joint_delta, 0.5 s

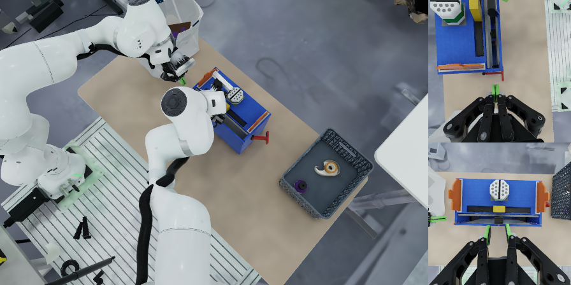R joints 46 9 -4 -100 -20 127 48, 548 13 251, 46 2 -89, 8 -100 2, 35. L joints -51 7 42 -108 -29 114 92, 573 204 189, 0 -38 -92, -100 2 -1, 0. Camera 255 -259 1183, 21 20 -96, 68 -73 0

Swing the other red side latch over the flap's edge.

R476485505501560507339466 L504436515519560433471543
